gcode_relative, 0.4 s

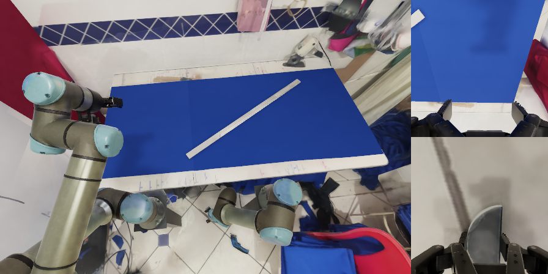R -4 -21 -851, -4 -3 -100, 47 -88 0, 50. L 367 380 435, 50 -1 -87, 1 100 -1, 87. Camera -123 30 1021, 47 -3 -88, -10 -99 -2

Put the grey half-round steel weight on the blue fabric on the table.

T1 G91 G1 X-0.7 Y-0.2 Z21.4 A0.0 B0.0 C0.0 S10.2
